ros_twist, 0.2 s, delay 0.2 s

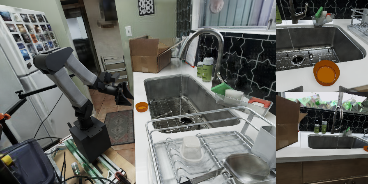R 256 -84 295, 52 -80 -29, -83 -55 4, 74. Camera -195 -624 687, 62 65 -43, 67 -73 -13

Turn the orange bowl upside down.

twist: {linear: {x: -0.009, y: -0.007, z: -0.029}, angular: {x: -0.05, y: -0.04, z: -0.03}}
gripper: {position: 0.074}
